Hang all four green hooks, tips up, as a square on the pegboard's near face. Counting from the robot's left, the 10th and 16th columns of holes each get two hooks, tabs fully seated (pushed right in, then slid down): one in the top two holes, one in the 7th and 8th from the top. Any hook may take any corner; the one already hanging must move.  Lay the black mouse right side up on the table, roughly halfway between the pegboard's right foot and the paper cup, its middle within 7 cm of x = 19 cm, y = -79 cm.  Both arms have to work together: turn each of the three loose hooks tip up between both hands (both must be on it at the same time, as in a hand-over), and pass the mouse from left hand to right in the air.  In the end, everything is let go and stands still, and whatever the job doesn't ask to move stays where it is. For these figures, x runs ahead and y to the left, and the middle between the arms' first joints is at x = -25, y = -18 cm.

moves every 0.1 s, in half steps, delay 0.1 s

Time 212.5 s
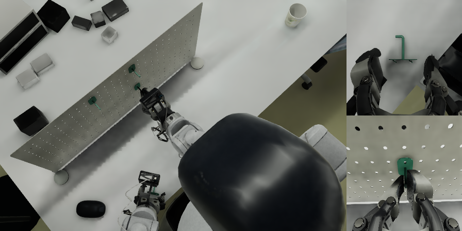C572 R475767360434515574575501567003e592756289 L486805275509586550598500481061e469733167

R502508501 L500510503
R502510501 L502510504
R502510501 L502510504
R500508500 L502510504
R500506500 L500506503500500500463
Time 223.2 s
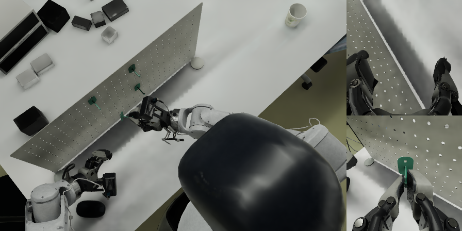C572 R464761333403521514518516597003e602753303 L450776296556564553501563422091e437711190

R476512478504522498498 L455528453476500503500
R476514475504520498498 L455526453476500503500
R474514482504524498498 L454528448473500503500
R475514480504522498498 L455524453476498503500
R475512480504520498498 L459522451476498503500
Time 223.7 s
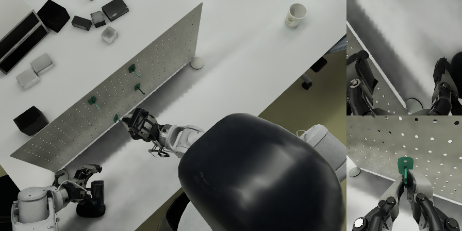C572 R459764331409520537539510591003e593756293 L440784283555575536500543410091e435707193

R474514484504524498498 L458522446474500502500
R474512484503522500498 L460518449474500502500
R475510487503520500498 L460516449476500503500
R478508497506520499498 L463512452477500501500
R478506497504518498498 L466510454479500502500
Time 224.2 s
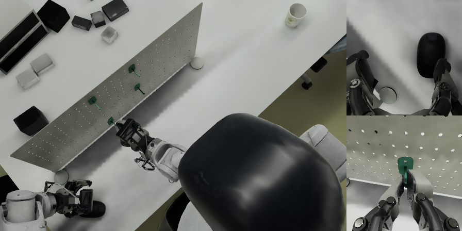C572 R453766329419519556558506581003e583756284 L430788269554582518499523403091e433704196

R483506496504514498498 L476506468486500502500
R487502501503512500498 L484514481487500501500
R488502506501512498498 L489522487487500501500e494488530
R490500507501510498498 L494522491487500501500e494486530
R491500506503508500498 L489516487489500502500
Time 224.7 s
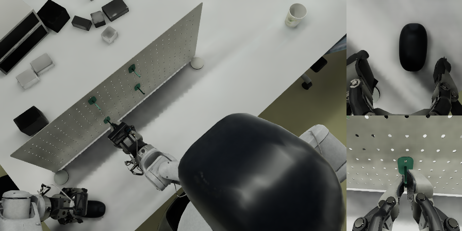C572 R450767329427518566568503573003e574754280 L426792263554584507498510400091e432702201

R493502507503506500498 L493512493492500501500
R494502505501506498498 L495512494494500501500
R495502507501506498498 L496510495494500501500
R494502505500506500498 L495512494493500500500e498490520
R495502507502506501498 L495512494493500500500e498488523
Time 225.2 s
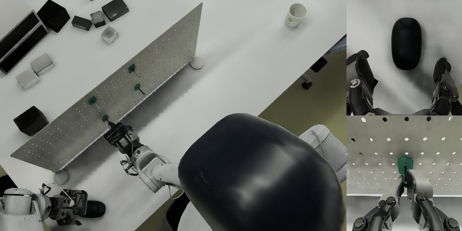C572 R448767331432517571572501569003e570753279 L425795261554584501498503400091e431702205

R498500503 L492506494
L497502498
hold
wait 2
R498500506 L498510499
R495498511498500499498 L498520496
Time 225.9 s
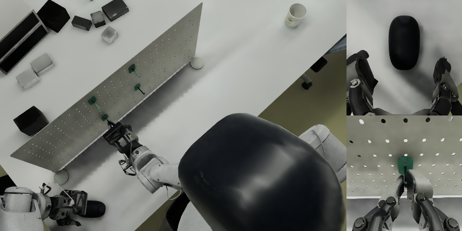C572 R448767331433516572574501568003e569753279 L424797260553585499498500400091e431701208

R494498513 L499524494
R493498510 L502522494
R493502507 L501520496
R493500507 L502518497
R495502504 L501516498e501498513
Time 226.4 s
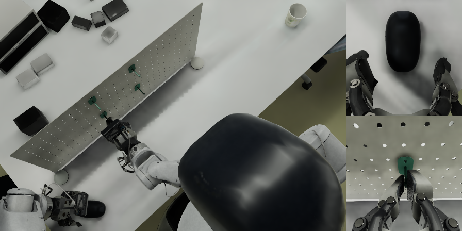C572 R447767334433517572574501568003e567752280 L424801259553585499498500400091e432703210

R497506500 L501516498e500496514
R499506502 L495514497
R499506502 L496514499
R499506502 L500510500
R500506500 L502510497
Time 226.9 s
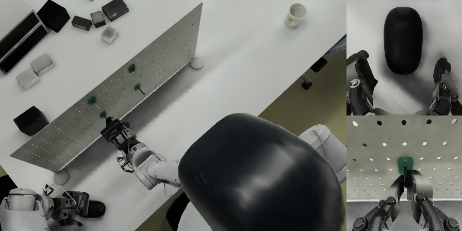C572 R446768334433517572573501568003e567752280 L423805260553585499498501400091e433704213

R502506501 L501512498
R500506503 L501510498
R500504503 L501506498500498500460
R502504501 L501502498500498500460
R502504501 L501502498500500500460
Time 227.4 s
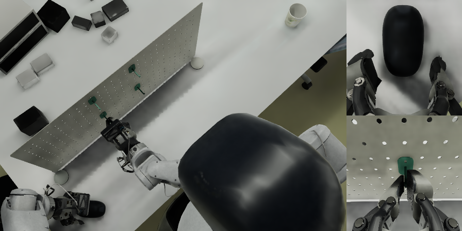C572 R446768334433517572573501568003e567752280 L424806260553585499498501400069e433705214

R500504503 L500502497500500500478
L500502497500500500486
R502504501 L500502497500500500486
R502504501 L500502497500500500486
R502504501
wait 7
R500504503498500499516
R500504503498500499516
R500502500500500500512
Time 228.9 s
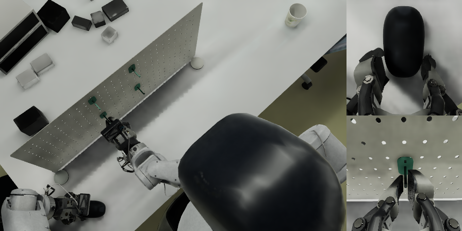C572 R446768334433517572574501568011e567752280 L424806260553585500498501400053e433705213

hold
hold
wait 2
R521500478 L501472498
R543500457501498498500 L502444501
R534502465 L500450507
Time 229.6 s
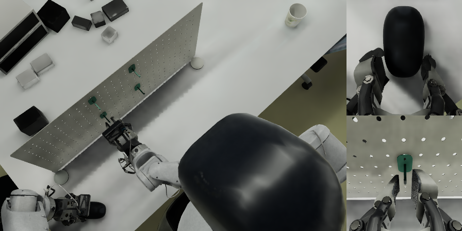C572 R448768331433517572573501568017e569753280 L424804259553585499498500400053e432704211

R532498486507486493540 L516458526510494500490
R539490501515474489540 L534458539516488499490
R546490511519470487540e585514543 L544458548518486498490
R542490513519468487540e580506547 L551466553520488499490e497486459
R528494512512482494529 L534482531513494499490e497488480
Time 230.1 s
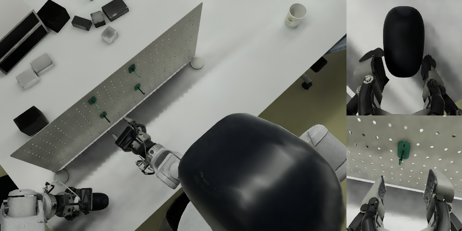C572 R457767328421517559558488580068e585756284 L430794267552584513508510401053e430698201

R528494512512484494514 L534482529511494498490
R531490505515474489500 L539476545517486500490
R526492508510482493500 L534480531513492499490
R526492508512482494500 L535482530511492498490
R530492502515474489500 L540478543516486499490
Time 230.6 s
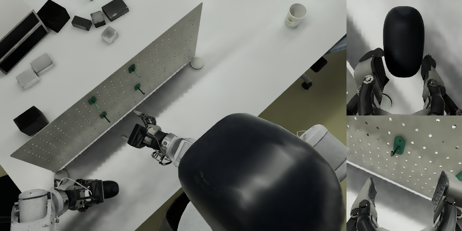C572 R463766330413518546541476588089e597755295 L438790275550582527516521404053e431698195

R526494508513484492500 L537482531511494498490e500492490
R525492506512482494500 L535482530513494499490e499488492
R530492499515472489500 L538476544516488502490
R526492508513484492500 L532480530511494498490
R525490506512484494500 L535482530511492498490
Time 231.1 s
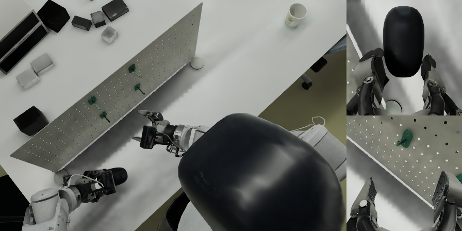C572 R470765330407521529520463591089e608751305 L447785285547578541525533409053e431698191

R531492498515474489500 L539478545517486500490
R524492505512482494500 L537480531513494499490
R522488503512482494500 L536482528511494498490
R532492493515472489500 L539476542517486500490
R523490502512482494500 L535482530511492498490
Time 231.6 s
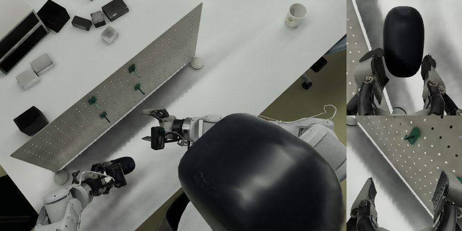C572 R477764328405527513499453588089e615745314 L455781294542573554534543416053e432699189

R523492502512482494500 L536482528511492498490
R530492492517474490500 L541476546517488500490
R523492502513484492500 L540480531511494498490
R522492501512482494500 L541482532511494498490
R532492493515472489500 L544476546517488500490
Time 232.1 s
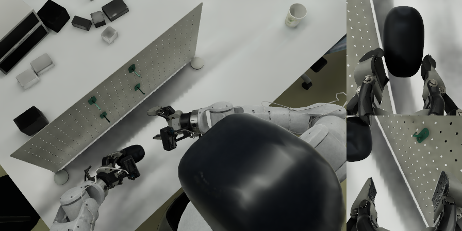C572 R483763327406534499479445581089e621737322 L462777302536566565541552425053e433702189

R523492502512482494500 L542480530512494496490
R519490501511484495500 L538484527510494497490
R523496495513480492500 L530482534513490499490
R523494499513482492500 L542478534514494498490
R512492501507490497500 L526486518508498499490
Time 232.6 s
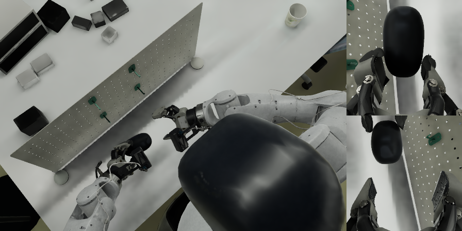C572 R489763325410542485460439569089e625730329 L470773310530558576548559435053e434706191

R509494501507492497500 L520488517507498500490
R513496499508490496500 L519488518507496500490
R511494498507490497500 L523488519506496499490
R508496499504492498500 L520490517506498499490e508520506
R507496500504494498500 L517488514506498499490e508518503
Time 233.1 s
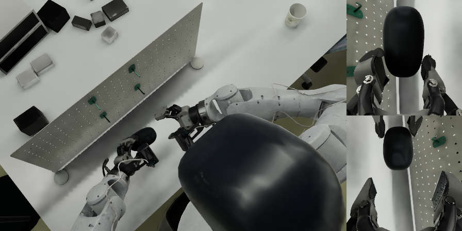C572 R492762325413545480453438562089e626726332 L474771314527554580550562440053e435709193

R507496500504494498500 L516490512
R507496500504494498500 L515490513506498499490
R507496500506494499500 L515490513506498499490
R504496501506494499500 L513492509
L510492507
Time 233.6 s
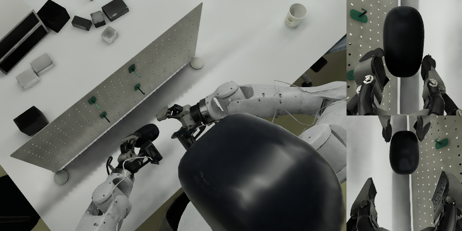C572 R494762325415548477448437558089e627725333 L476770317525552582552564443053e436712193

L507492505
L505494503
L504494505
L504494505
L504494505
L503496502
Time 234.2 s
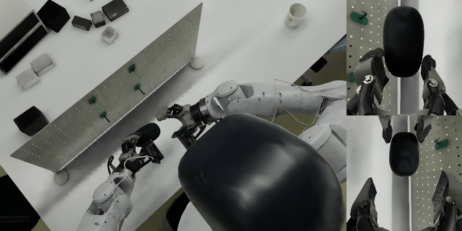C572 R494761325416548476448436557089e626725333 L477770317525552582552564443053e436712194

L502496501
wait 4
R486506492
R475512487
R470512486
R482506494
R486504495
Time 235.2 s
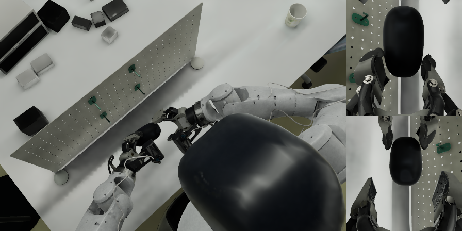C572 R490763323416548476447436556089e623728332 L477770317525551582552564444053e436712194

R486508495
R485508494
R485506494
R485506494
R486506495
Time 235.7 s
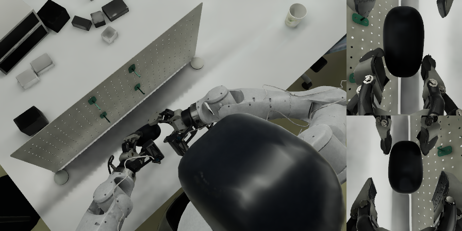C572 R487765321416548476447436556089e620731332 L477769317525551582552564444053e436712194

R488506496
R494502498500502500460
R497502500500502500460
R498500499499500502463
R498500499497500500482
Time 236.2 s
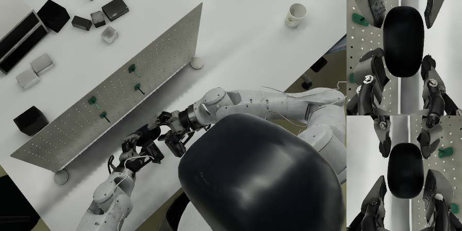C572 R485765321416548477448436556056e618733331 L477769317525551582552564444053e436712194

R498500499498500499488
R498500499500500500488
R498500499500500500488
hold
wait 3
L500500500503500500533
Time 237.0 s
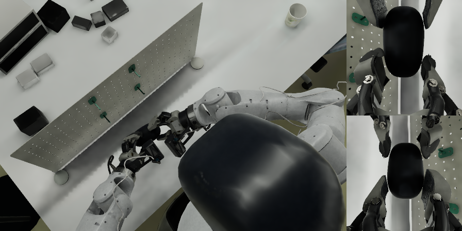C572 R485766321416548477448436556053e618733331 L477770317525552582552564444053e436712194

L500500500503500500533
L500504497500500500525
L500506497497500500507
L498504499
hold
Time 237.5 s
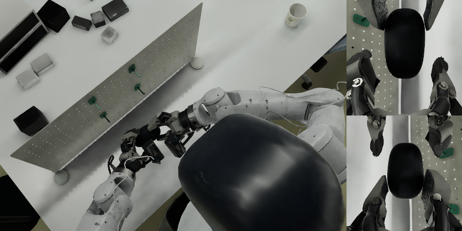C572 R485766321416549476448436557053e618732331 L477769317525551582552565444084e436712194

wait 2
R524494517499502502490 L489500492
R549490535499504502490 L480500483
R564492545500506500490 L473502479
R542496527 L484500484
R538506532496512502490 L483502483
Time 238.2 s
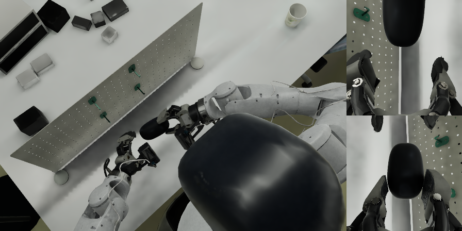C572 R493764327415547478450436559053e626725332 L474769315525551582552565444084e436710191

R544510541491520506490 L479502478
R551518546490520503490 L473504476
R552520544490522503490 L473502476
R553520550489526505490 L471502475
R547522541490522503490 L473502476
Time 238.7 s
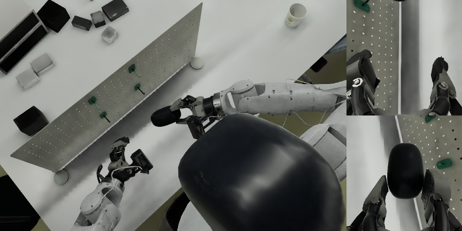C572 R504765338409541491465439571053e636715332 L468769310526551582552564444084e436707186

R544522541490522503490 L485502487
R548520546489524505490 L493502495
R544520541490520503490
R547520541490522503490
R550520547489526505490
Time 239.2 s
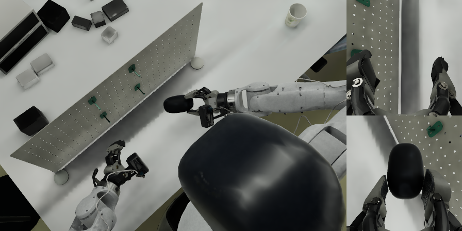C572 R515769349407536506485445582053e641706332 L466769307526551582552564444084e436705184

R546520540492520501490
R544520541492520504490
R547518548491524506490e507486497
R544520541490522503490
R543516540492522504490
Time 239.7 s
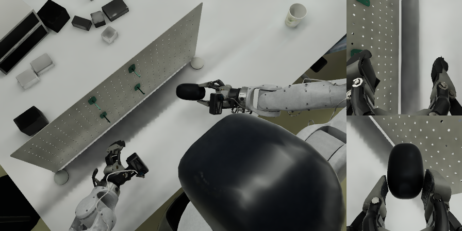C572 R526773361408532523506453588053e642700332 L466770307526551582552564444084e436705184

R548518546491524506490
R544518541490520503490
R543516543490522503490
R547516548491524506490
R542516542492520504490
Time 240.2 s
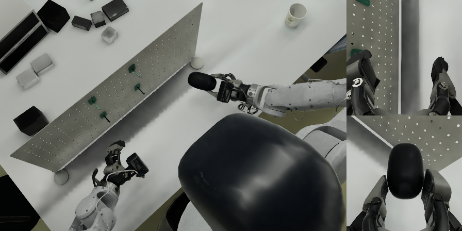C572 R537777372413530539526462588053e643698332 L466770307526551582552564444084e436705184

R543516543492522504490
R547514548490526507490
R543516543491522506490
R542514542492522504490
R547516548491526506490
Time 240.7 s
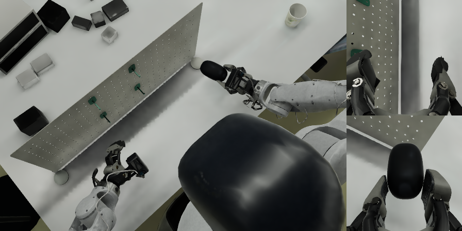C572 R548780384421530554546471584053e644699331 L466770307526551582552564444084e436705184

R542514542493522507490
R542514542491522506490
R547514548490524507490
R542512544491522506490e509520480
R543514543492522504490e509522477
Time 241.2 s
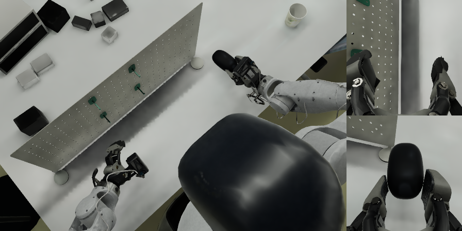C572 R559784395432531566564481574053e645702328 L466770307526551582552564444084e436705184

R549514549490526507490
R543514543491524506490
R539510545494522505490
R545512551491526506490
R544510546491522506490
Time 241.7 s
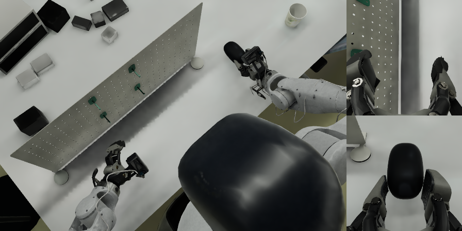C572 R570788406446535577579491560053e646707324 L466770307526551582552564444084e436705184

R540514543493520507490
R544522548493524507490
R539522542494522505490
R524526529495512504490
R516532519496506502490
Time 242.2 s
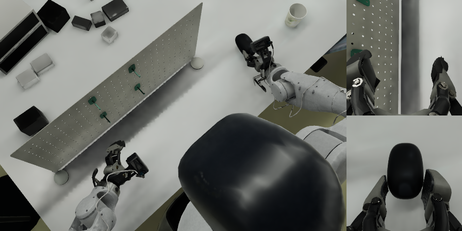C572 R580793416459538583589499545053e645714321 L466770307526551582552564444084e436705184

R516532516499506502490
R509518511e491526489
R504516505
R502516504
R503516502
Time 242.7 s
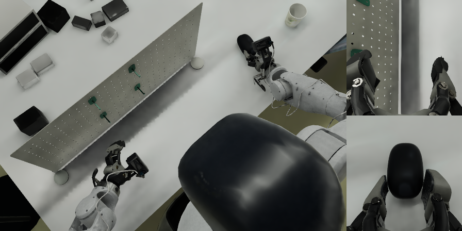C572 R583800419461539584591501542053e642720320 L466770307526551582552564444084e436705184

R503514502
R502512504
R500512503
R500512503
R502510501
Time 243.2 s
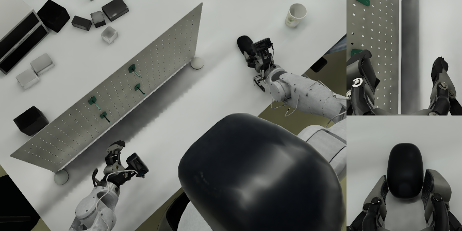C572 R583803420461539584591501542053e640723319 L466770307526551582552564444084e436705184

R502504501
hold
hold
hold
R500500500500500500533
R500500500500500500533
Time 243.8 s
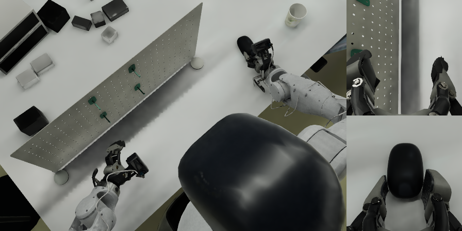C572 R584804420461539584591501542057e640724319 L466770307526551582552564444084e436705184

R500500500500500500525
R500502500500500500507
hold
hold
hold
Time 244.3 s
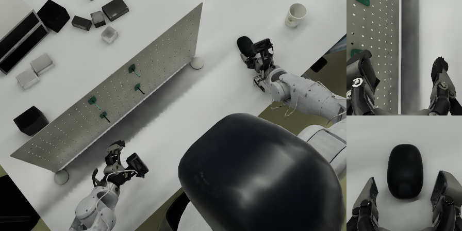C572 R583804420461538584591501542085e640722319 L466770307526551582552564444084e436705184

R505460493
R511420488
R509400487
R508402481
R503446485
R499488492e509486494
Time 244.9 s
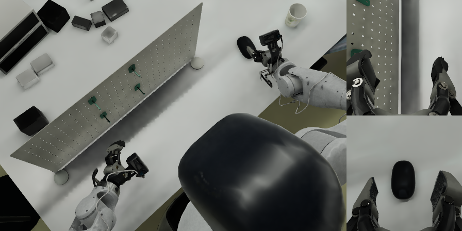C572 R586785418461538584591501541085e648706321 L466770307526551582552564444084e436705184

R503506495e504506491
hold
hold
hold
hold
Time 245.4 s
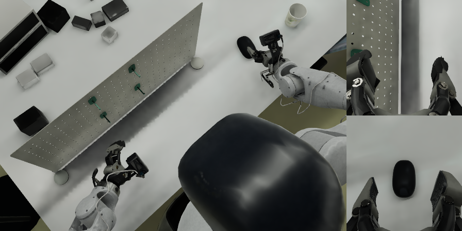C572 R586784417461538584591501542085e649705321 L466770307526551582552564444084e436705184

hold
hold
hold
hold
hold
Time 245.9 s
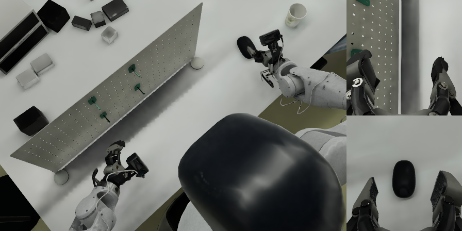C572 R586784417461538584591501542085e649705321 L466770307526551582552564444084e436705184

hold
hold
hold
hold
hold
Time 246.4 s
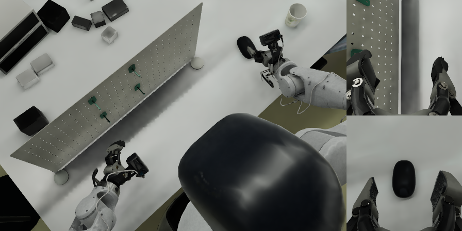C572 R586784417461538584591501542085e649705321 L466770307526551582552564444084e436705184

done
